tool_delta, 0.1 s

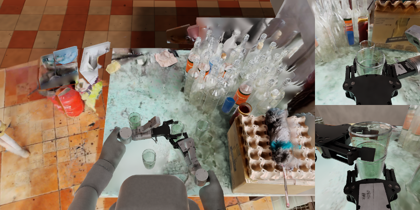R 121 1207 512, -40 14 91, 92 -1 40, 58. L 115 1137 515, 98 9 20, 20 -1 -98, 61. Camera 1272, 1 87 50, 100 -2 0

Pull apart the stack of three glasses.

R494501498499498500486 L508502502498502501486
